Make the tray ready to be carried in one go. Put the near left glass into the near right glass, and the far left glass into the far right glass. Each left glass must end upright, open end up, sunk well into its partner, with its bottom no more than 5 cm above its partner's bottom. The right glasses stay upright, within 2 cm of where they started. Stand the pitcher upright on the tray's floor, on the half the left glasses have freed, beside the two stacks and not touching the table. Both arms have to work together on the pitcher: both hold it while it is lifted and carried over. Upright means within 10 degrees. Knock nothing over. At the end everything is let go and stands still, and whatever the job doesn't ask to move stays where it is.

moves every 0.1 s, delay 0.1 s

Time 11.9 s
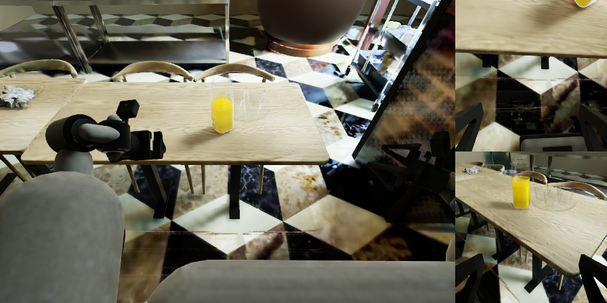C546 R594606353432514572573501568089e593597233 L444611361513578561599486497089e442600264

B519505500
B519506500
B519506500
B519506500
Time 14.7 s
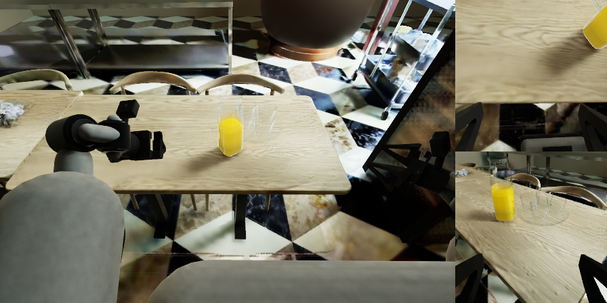C546 R598606350432514572573501568089e597597229 L448611357513578561599486497089e446599260

B518506500
B518506500
B518505500
B518505500
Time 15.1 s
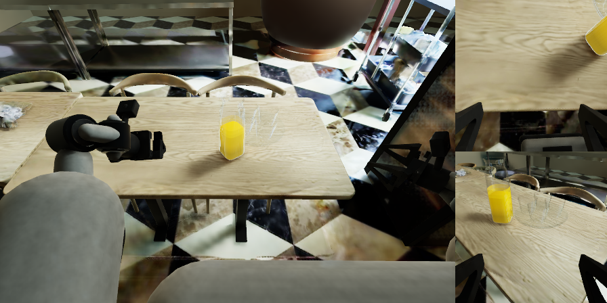C546 R594607349433514572573501568089e592598229 L444611358513578561599486497089e442600260

B519505500
B519505500
B519506500
B519506500
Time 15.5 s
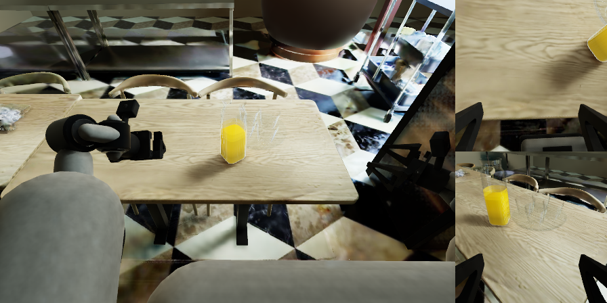C547 R596607351432514572573501569089e595598231 L445611358513578561599486498089e444600261

B518506500
B518505500
B518505500
B518505500
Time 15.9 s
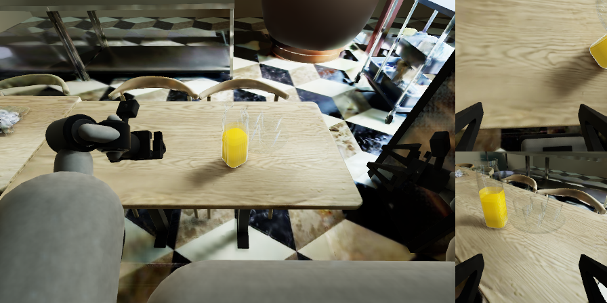C546 R595605353432514572572501569089e595596232 L444609359512578561599486498089e443598262

B519505500
B519505500
B519505500
B519505500
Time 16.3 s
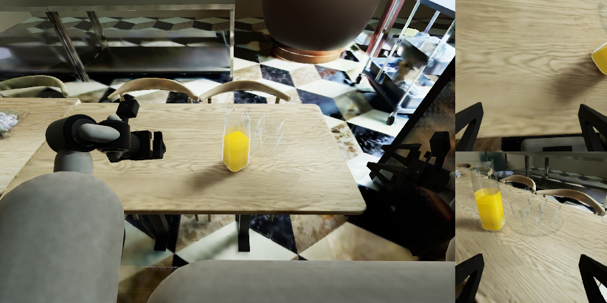C546 R595608352432514572573501569089e594599232 L444612360513578561599486498089e443601262

B518506500
B518506500
B518506500
B518505500
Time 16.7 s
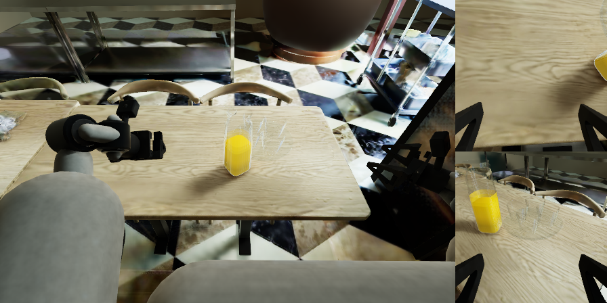C546 R596609349433514572573501568089e594600228 L446614357513578561599486497089e443602260

B519505500
B519505500
B519505500
B519505500
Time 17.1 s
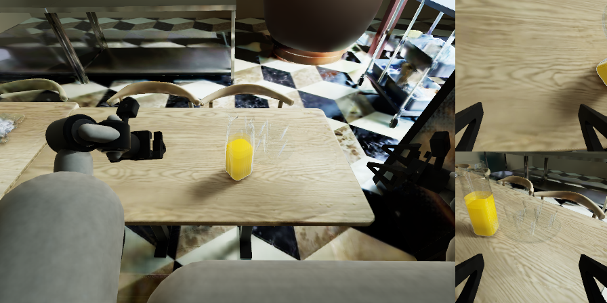C546 R597609355432514572573501569089e597600234 L447613362513578561599486498089e446602265

B518505500
B518506500
B518506500
B518506500
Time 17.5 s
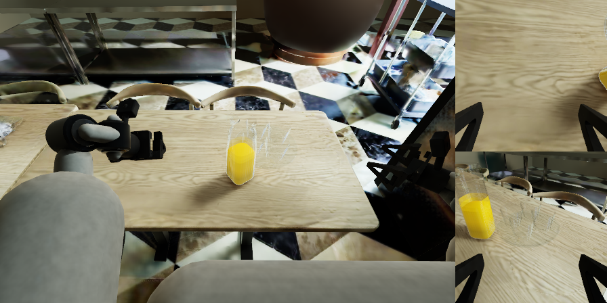C546 R592608350432514572573501568089e591598230 L442612358513578561599486497089e440601261

B519505500
B519505500
B519505500
B519505500
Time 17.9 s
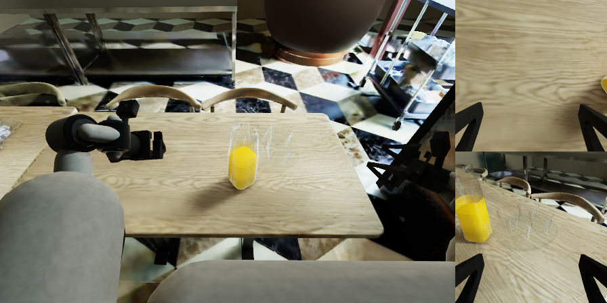C546 R596606352433514572573501568089e594597231 L446610360513578561599486497089e444599263

B518506500
B518506500
B518506500
B518505500
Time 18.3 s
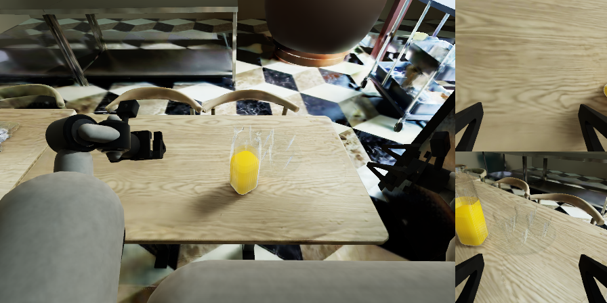C547 R596607353433514572573501568089e594597233 L446611362513578561599486497089e444600264

B519505500
B519505500
B519505500
B519505500
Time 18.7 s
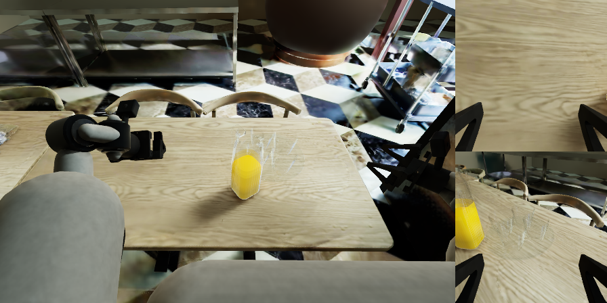C547 R593606347433514573574501568089e591596226 L443610356514578561599486496089e440599258

B514504500
B509503500
hold
hold
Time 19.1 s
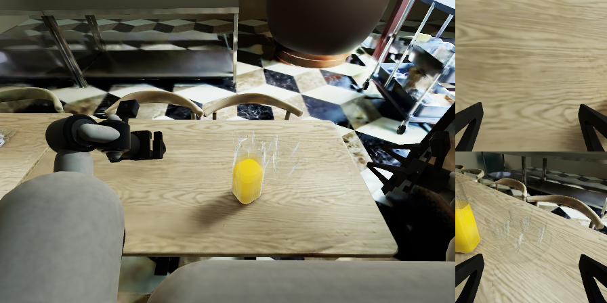C546 R597607350433514573573501568089e595598230 L446611359513578561599486497089e444600262

hold
hold
R490502505496501498460
R481505511492502495460
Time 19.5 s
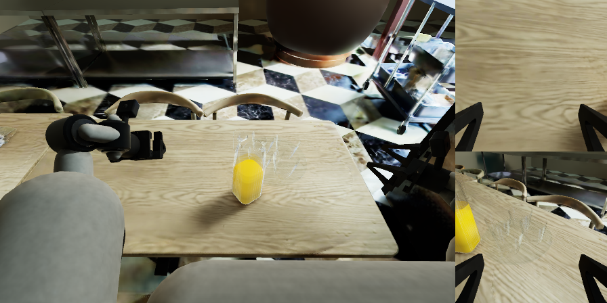C546 R596607351433515573574501568082e595597230 L446611359513578561599486497089e444600262

R472507516488501493460
R471507518487501492473
R478503514491501493489
R479502514491501493500
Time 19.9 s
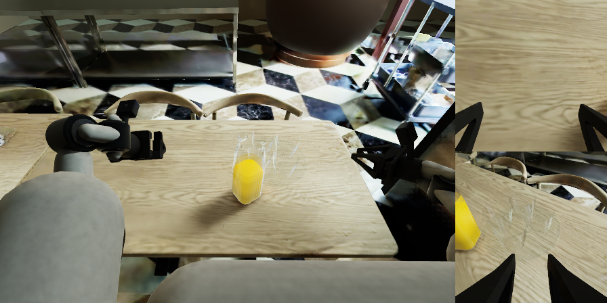C546 R585611356436531570575506566029e598596234 L446611359513578561599486497089e444600262

R476507517488503492500
R476502514491501493500
R480499515492501493500
R478505517488502492500
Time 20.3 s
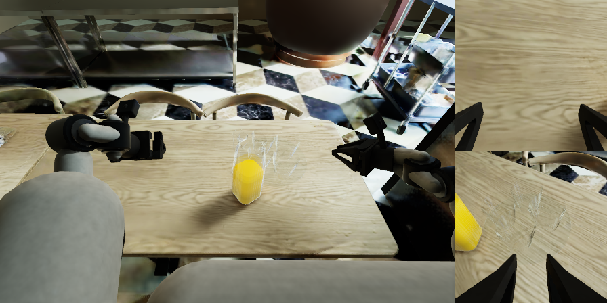C546 R576615362442549565578509562027e602593243 L446611359513578561599486497089e444600262

R478503514491501494500
R483498517492502492500
R479503519489503491500
R478501516491502494500
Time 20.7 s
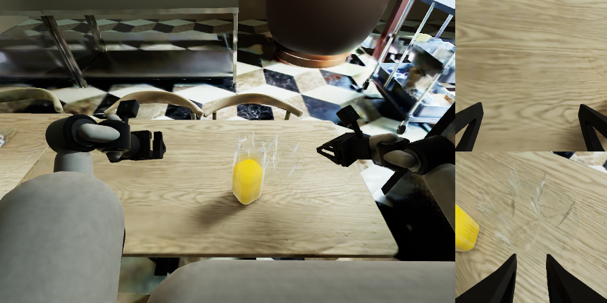C546 R564619367448565555579513560027e602589256 L447611359514578561599486496089e444600262

R483497519493503494500
R479503520489503492500
R476502515491502495500
R481495517494502495500
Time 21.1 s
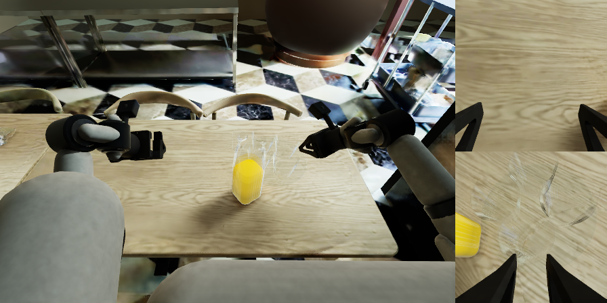C546 R555621373454576547581514556027e597586271 L446611359513578561599486497089e444600262

R485500515492502494500
R482502512492501495500
R485498512495502496500
R493498508497502498500
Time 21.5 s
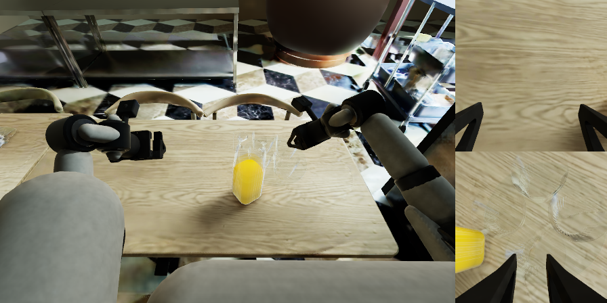C546 R549622378461583540584513553027e592583282 L446611359513578561599486497089e444600262

R493500505497501498500e496490511
R494502504497501497500e497488512
R494500504497500498500
R495498505497501499500
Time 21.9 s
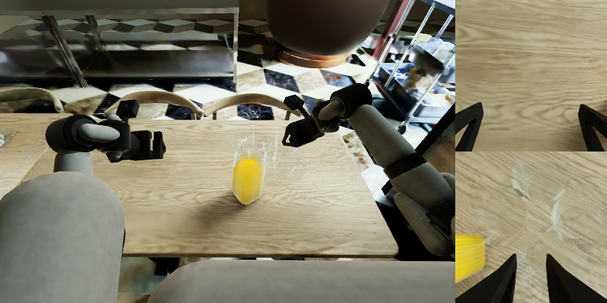C546 R547623380464586537585513552027e589580287 L446611359513578561599486497089e444600262

R493499504497501499500
R492501503497500498500
R493501503497500498500
R498499503
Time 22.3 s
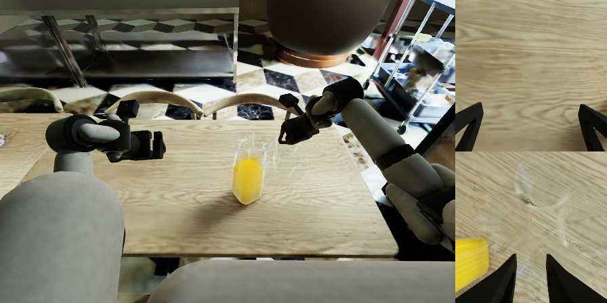C546 R544624381465587534585514551027e586578290 L446611359513578561599486497089e444600262

R500498501
hold
hold
hold
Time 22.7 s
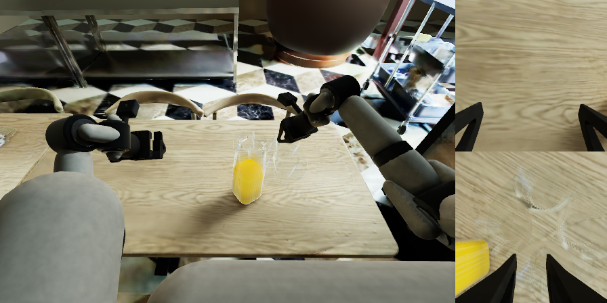C546 R544623382465588534585514551027e585577291 L446611359513578561599486497089e444600262

hold
hold
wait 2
R495510505
R489521510
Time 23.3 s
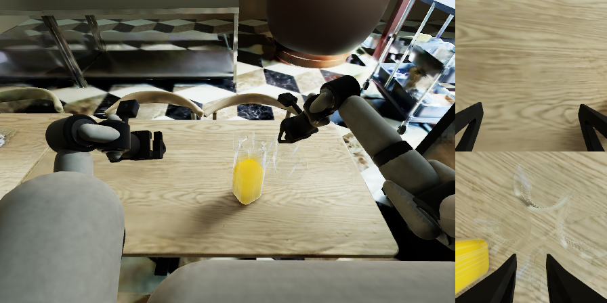C546 R544625382467588533586514550027e584578292 L446611359513578561599486497089e444600262

R485526511
R485521510
R488513511
R492505508
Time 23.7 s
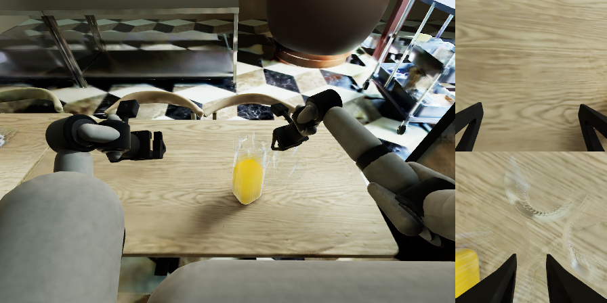C546 R541635385468589532586513549027e580578294 L446611359513578561599486497089e444600262

R493504506
R494506506
R493507504
R493503503
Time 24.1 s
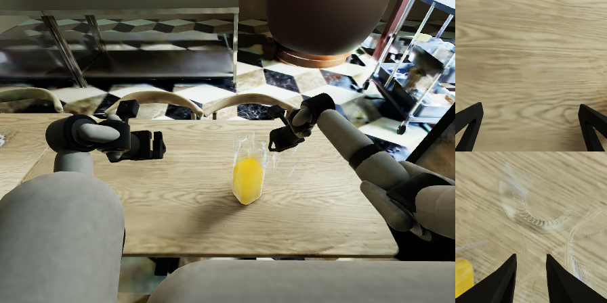C546 R539639387468589533586513549027e577578295 L446611359513578561599486497089e444600262

R495503503
R495504503
R495505502
R495506502
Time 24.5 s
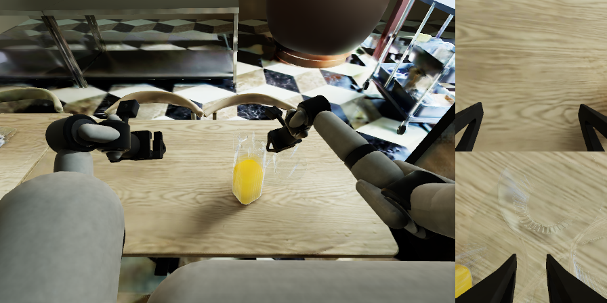C546 R538641389468588534586513550027e575577296 L446611359513578561599486497089e444600262

R495506502
R497504500
R498502499
R499501498
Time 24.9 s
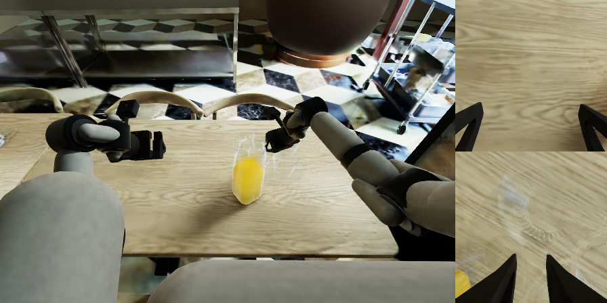C546 R537642390467588534586513550027e574577297 L446611359513578561599486497089e444600262

R499501498
R499502498
R498501499
R498501498
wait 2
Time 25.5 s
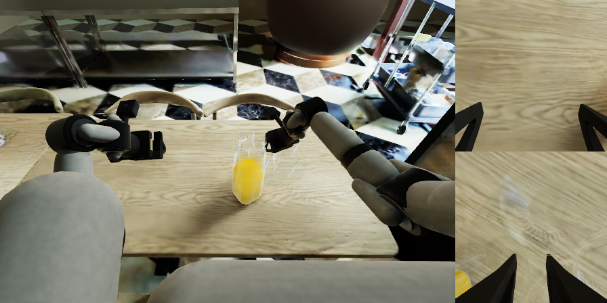C546 R537642390467588534586513550027e574577297 L446611359513578561599486497089e444600262

R498500499499500500472
R498500498499500500472
R498499499500500500486
R500499500501500499494
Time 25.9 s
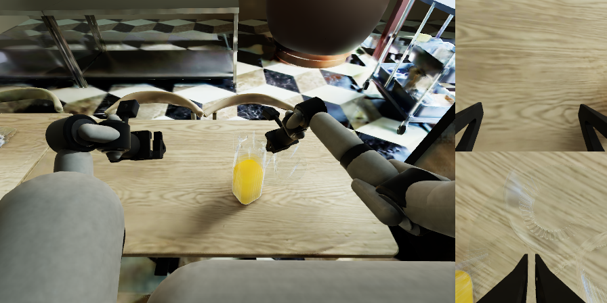C546 R536642389466588533585514550006e573577297 L446611359513578561599486497089e444600262

R501499500500500499494
R500500500500500499494
R500485500
R500472500
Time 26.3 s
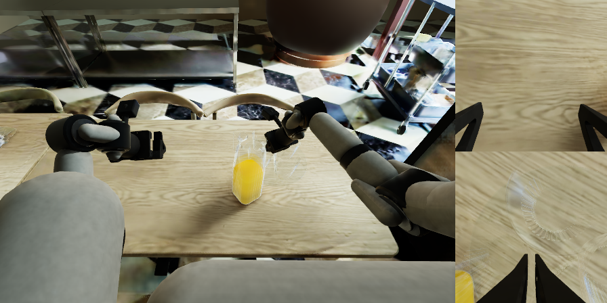C546 R536642389466588533585514550006e574577297 L446611359513578561599486497089e444600262

R499454502
R500441507
R510437508
R519441505503500500494
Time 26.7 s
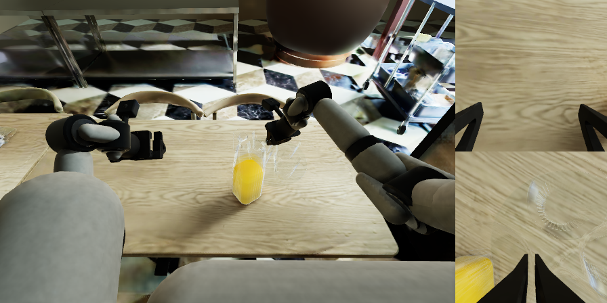C546 R535625387466589531585514551006e578574297 L446611359513578561599486497089e444600262

R531464499501499499494
R533482497
R530490496
R521490497501499500494e522484495
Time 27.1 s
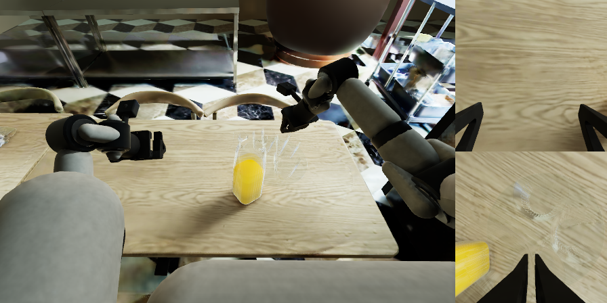C546 R547618385468590531585513551006e585570296 L446611359513578561599486497089e444600262

R511490499e515483499
R513489503
R515488505502500499494
R512490503
